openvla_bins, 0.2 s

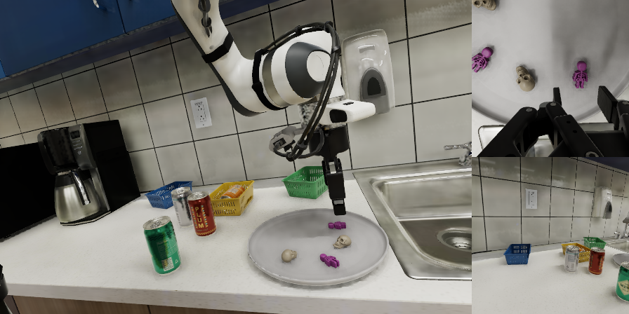R 211 99 514, 22 96 16, 30 -22 93, 44. Camera 287, -20 -97 -17

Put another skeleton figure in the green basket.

128 128 128 128 127 128 128
